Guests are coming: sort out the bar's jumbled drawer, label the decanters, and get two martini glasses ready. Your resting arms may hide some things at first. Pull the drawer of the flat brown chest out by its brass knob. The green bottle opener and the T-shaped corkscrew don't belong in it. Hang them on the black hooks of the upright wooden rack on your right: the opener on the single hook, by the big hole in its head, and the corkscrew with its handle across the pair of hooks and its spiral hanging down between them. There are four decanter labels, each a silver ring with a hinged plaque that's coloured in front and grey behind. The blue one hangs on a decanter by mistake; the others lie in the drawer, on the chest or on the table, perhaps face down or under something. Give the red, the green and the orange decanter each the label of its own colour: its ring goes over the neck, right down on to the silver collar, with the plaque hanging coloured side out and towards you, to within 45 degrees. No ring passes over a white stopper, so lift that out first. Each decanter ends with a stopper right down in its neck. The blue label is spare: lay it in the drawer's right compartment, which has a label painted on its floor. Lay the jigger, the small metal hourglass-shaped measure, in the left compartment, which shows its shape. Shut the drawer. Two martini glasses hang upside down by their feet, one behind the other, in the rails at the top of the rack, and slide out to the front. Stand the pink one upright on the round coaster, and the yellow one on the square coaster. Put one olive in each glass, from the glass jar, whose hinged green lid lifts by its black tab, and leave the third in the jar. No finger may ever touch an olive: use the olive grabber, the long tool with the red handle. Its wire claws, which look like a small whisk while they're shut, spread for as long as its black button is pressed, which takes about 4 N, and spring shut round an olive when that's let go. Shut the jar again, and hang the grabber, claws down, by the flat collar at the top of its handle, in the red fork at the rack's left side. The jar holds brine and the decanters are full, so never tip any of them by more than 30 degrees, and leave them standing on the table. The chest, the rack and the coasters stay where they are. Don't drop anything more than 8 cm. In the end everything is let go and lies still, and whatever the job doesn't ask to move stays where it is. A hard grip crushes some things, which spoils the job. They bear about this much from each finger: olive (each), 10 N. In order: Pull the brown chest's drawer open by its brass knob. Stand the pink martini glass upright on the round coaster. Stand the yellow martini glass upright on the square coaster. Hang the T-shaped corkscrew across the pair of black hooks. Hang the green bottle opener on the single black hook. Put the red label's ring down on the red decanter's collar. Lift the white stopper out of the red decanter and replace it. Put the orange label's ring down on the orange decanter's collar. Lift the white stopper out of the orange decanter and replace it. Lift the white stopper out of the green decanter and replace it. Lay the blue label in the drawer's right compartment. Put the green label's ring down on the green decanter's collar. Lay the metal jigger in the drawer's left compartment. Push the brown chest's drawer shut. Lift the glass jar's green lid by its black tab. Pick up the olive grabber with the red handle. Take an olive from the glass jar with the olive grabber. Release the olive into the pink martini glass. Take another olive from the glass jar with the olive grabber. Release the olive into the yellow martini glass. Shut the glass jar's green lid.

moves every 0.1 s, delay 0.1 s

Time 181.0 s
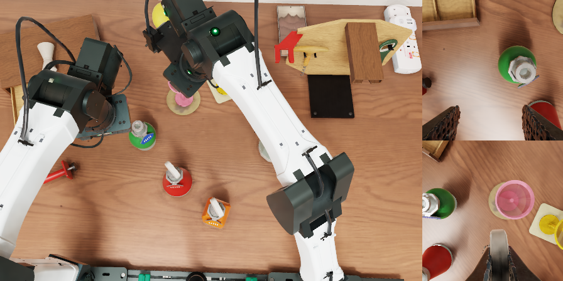C571 R487664345471592525564500577011 L451675323495597522599501517052

R498507503498496500490 L524507513498514499500
R495510501497496500490 L527508513498515499500
R495512501497496500490 L521509508498511499500
R494512501497497500490 L515513506498508498500
